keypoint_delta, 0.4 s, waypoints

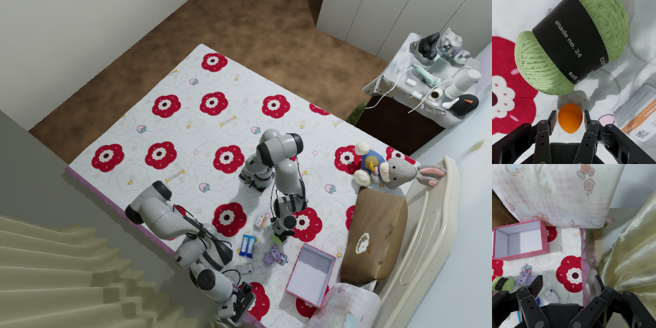R -3 1297 -97, 39 88 -29, -61 1 -80, 90. L 218 1699 363, -4 97 25, -100 -2 -6, 52. Camera 1729, 0 91 41, 100 0 0

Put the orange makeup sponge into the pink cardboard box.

L499504499549501505447499499
